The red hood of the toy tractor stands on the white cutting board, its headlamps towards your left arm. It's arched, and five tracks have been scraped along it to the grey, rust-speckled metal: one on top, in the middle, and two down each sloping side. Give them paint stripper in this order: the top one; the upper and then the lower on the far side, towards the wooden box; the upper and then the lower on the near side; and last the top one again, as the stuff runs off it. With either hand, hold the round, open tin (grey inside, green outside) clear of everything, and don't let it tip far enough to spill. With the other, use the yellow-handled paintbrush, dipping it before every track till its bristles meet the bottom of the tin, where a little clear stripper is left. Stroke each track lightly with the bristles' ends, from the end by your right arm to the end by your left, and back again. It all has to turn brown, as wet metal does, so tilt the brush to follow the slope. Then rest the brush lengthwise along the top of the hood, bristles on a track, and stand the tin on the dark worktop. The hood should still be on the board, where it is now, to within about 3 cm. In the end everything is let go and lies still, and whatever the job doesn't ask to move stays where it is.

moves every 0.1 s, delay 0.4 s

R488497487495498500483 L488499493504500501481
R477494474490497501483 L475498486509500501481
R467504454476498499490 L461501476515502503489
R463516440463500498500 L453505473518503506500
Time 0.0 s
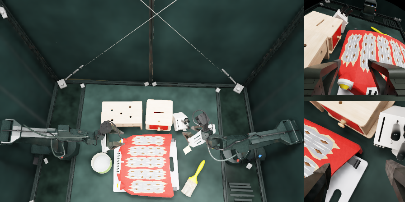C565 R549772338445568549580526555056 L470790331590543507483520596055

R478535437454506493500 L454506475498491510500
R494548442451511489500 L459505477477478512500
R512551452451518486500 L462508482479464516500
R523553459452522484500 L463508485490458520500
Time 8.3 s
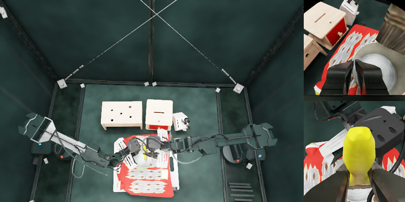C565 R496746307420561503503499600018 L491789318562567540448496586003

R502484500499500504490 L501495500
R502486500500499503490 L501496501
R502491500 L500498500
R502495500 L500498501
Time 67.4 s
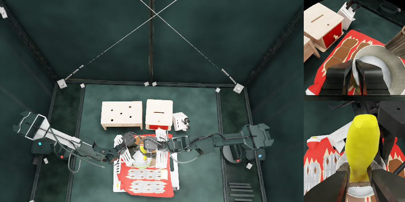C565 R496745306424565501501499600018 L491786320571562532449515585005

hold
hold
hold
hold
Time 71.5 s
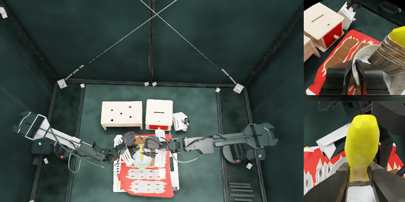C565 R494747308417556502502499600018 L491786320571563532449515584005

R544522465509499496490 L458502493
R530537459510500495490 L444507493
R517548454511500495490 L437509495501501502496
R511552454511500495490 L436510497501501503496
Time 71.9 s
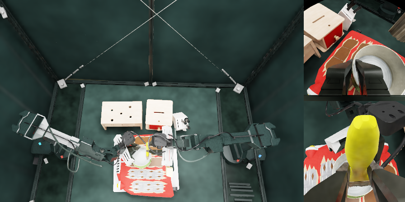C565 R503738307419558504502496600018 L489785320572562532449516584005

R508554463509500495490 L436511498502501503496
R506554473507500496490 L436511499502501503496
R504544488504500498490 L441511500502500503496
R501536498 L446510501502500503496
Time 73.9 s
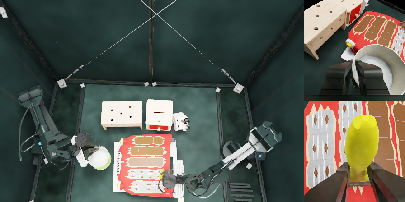C565 R516774284427566516501477597018 L440785318572562531450516585005

R500504501
R500507501
R501507502
R501508503
R501509503
R500507504
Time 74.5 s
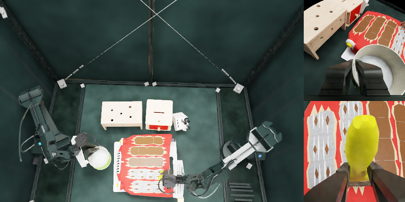C565 R516774284426565516502478598018 L440785318572561532450516585005

R500500500500500500490
R500500500
hold
hold
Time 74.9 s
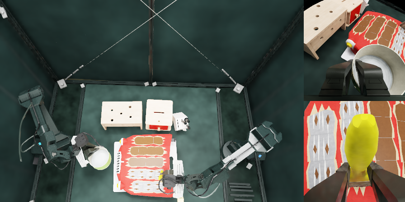C565 R515775284425565515501478598018 L440785318572561532450516585005

R490498501499501501490 L500500501
R480496504 L500499503499499499496
R466497506 L500499502
R457498507
R454497505
R454495505500501501490
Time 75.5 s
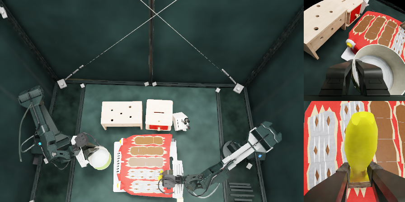C565 R513775284425565516502478598018 L440785318572561532450516585005

R454494504
R455494503
R454493503498501502490
R454492503
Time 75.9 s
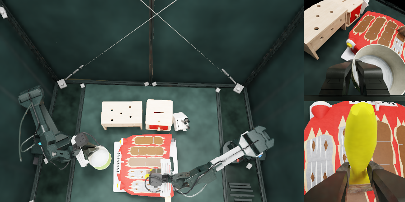C565 R500775285426565516502478598018 L440785318572561532449516585005

R460492503
R466491503
R483490496499497510490
R497491489500494517490
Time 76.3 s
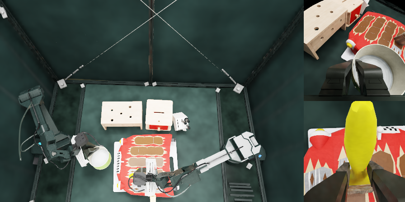C565 R482775286426565517503478598018 L440785318573561531449517585005

R503491490500493521490
R505489493501493522490
R504490499502495521490
R504490503502496518490
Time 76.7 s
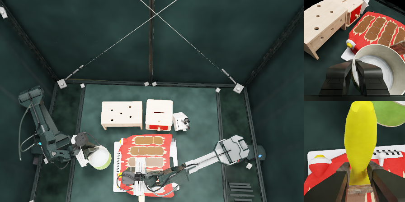C565 R474775286420558516504479598018 L440785318573561531449517585005

R515493500503496511490
R527496497503496505490
R545499497503498502490
R557502498
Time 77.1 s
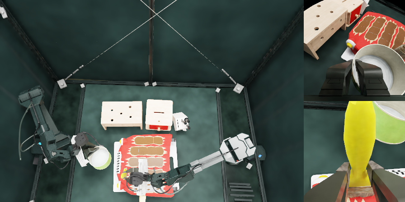C565 R474775286409540513505481598018 L440785318573561531449517585005

R563503499502499500490 L508497500
R565503500 L517494499
R565503500501500498490 L530493499
R565504500 L540492498501500500496
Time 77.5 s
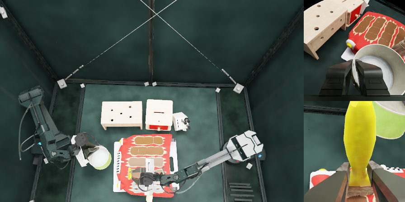C565 R486775285406533511504479598018 L440785318573561531449517585005

R564505500 L546492499
R564505501501500499490 L547493499501500500496
R560505501 L547492498501500499496
R557506501502500498490 L547491498501501499496
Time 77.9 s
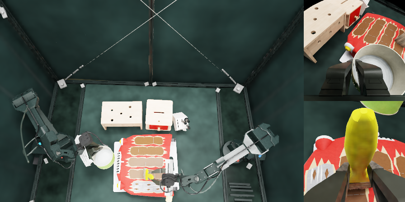C565 R508775285406534511503478597018 L448784319571562533448515584004

R536486499499501497490 L547491498501501499496
R518466496497501497490 L547489499501501499496
R498454507494502495490 L547489499502501499496
R488450517492502493490 L547488500
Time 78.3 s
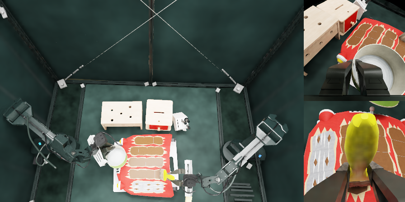C565 R528776285407534511503478598018 L464784319570562535447512584004

R478455527491503491490 L543492498501501499496
R475461530491502490490 L539495498502502500496
R474463529490501490490 L530498496502502501496
R474463529489501491490 L523498496502502501496
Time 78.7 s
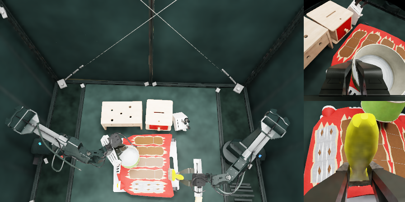C565 R532765285409539510502480598018 L477784320569563536447509585004

R472463529490502491490 L514496497
R470464529490502491490 L508492498
R464472526492501493490 L504490499
R458477520493500495490 L503489499498500497496
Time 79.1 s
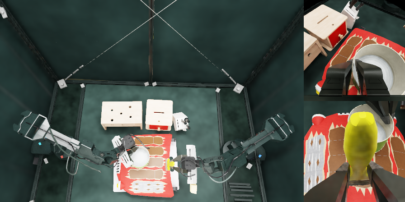C565 R523750297415553507501490599018 L489787319567564538448503586004

R454491511496500496490 L504488498498500497496
R453502505498500497490 L503489499498500497496
R462508498 L502491499
R470509496500498499490 L501493500
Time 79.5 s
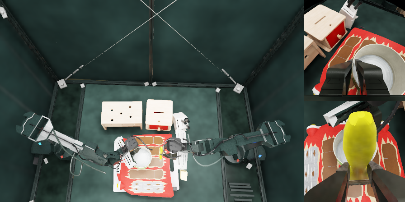C565 R511740307421561504503498600018 L490788319566565538449502586004

R483504499 L500495500
R492498500 L500497499
R497495500
R499495500
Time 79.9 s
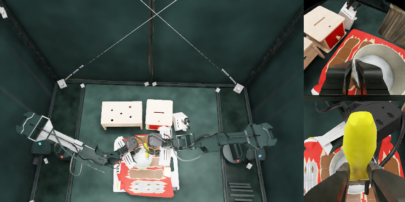C565 R497743308423564503503499600018 L491786319567564537449504586004

R499495500
R499495501
R499496500
R499497500
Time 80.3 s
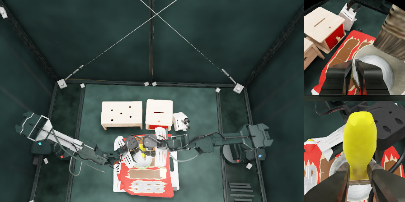C565 R495744308424565503502498600018 L491785319568564537449504586004

R500498499
hold
hold
hold
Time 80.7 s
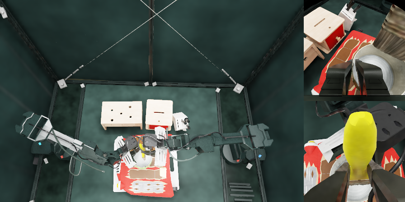C565 R495743308423564502502499600018 L491785319568563537449504586004

R501509499500500502490
R500517498500500505490
R503532496500499505490
R505541495500499504490
R504543495
R504541496
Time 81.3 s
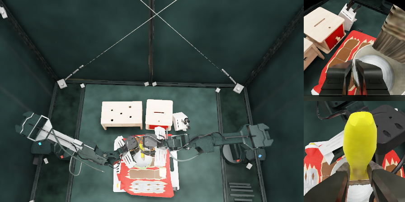C565 R494744308422562502502499600018 L491785319568563537449504586004

R503533499500500499490
R503526501
R503516500
R503509500
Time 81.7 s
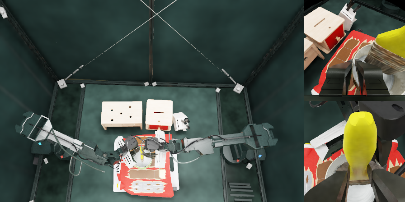C565 R494758308419558502502499600018 L491785319568563537449504586004

R503506498
R504505499
R503505499
R504506499
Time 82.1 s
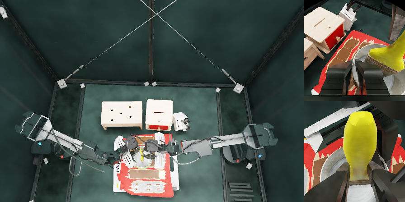C565 R494763308419558502502499600018 L491785319568564537449504586004

R503506500
R502506499
R502505499
R501505499
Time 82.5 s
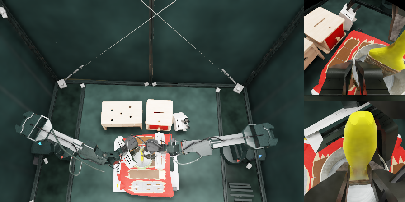C565 R494763308418558502502499600018 L491785319568564537449504586004

R500505499
R500504500
R500505499
R500504499
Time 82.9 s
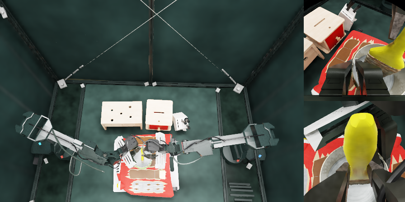C565 R495763308418558502502499600018 L491785319568564537449504586004

R500504499
R498473499500500503490
R495441498499499508490
R496422500499499509490
R498416502499500508490
R508426502499501505490
R515433501499500505490
R532461494503500502490 L491498497500501500496
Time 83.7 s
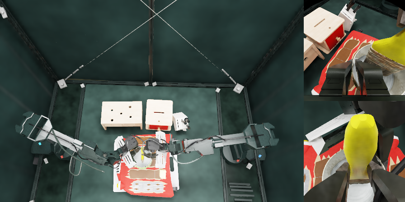C565 R495752308417556502502499600018 L491785319568563537449504586004

R546484488506500500490 L480497494500502500496
R544505470509500499490 L464501494
R535520456510499499490 L453506496
R519532448513499498490 L448508499
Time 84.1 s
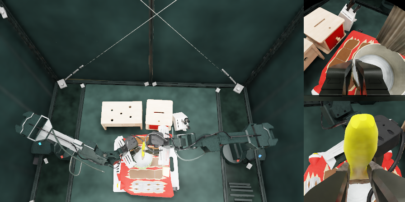C565 R499735308417556503503499600018 L491784319568563537449505586004

R509536446514499497490 L447510501502500503496
R503534447513501498490 L446510501502500503496
R500531447513501499490 L447510501502500503496
R501530447512501499490 L447511501503500503496
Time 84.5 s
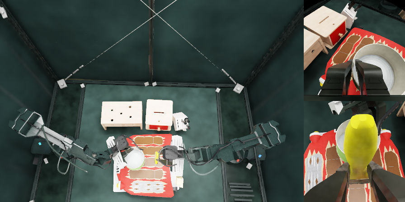C565 R512742294420559509502488599018 L478782317570562535451507587004

R502530447510500500490 L447511502503500503496
R503538458508501499490 L451510502503500503496
R504546467507501498490 L455508503503500503496
R503542486505501498490 L465508504503499503496
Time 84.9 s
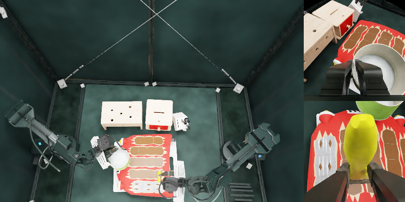C565 R513758276424561520502471596018 L460782317570562536450507586004

R502537499504500499490 L473508504503499502496
R499518504 L485508504503499502496
R497504502 L493508503504500502496
R497496501 L497508502504500502496
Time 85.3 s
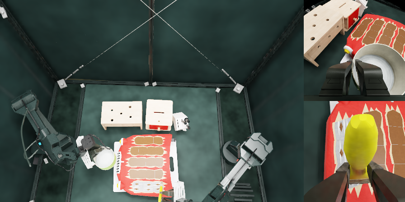C565 R516775263427563527502462593018 L444782317570562535450507586004

R497494500 L498508502504500502496
R497493499 L499507501504500502496
R498493500 L499507500504500502496
R498494500 L500506500504500502496
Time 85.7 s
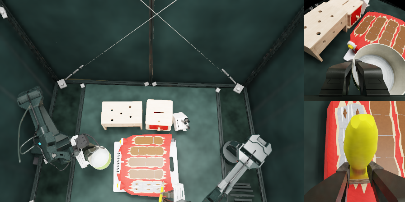C565 R516781264428563528501460592018 L441782318570562535449508586004

R498494500 L500504500
R499495500 L500502500
R499496500
R499496500
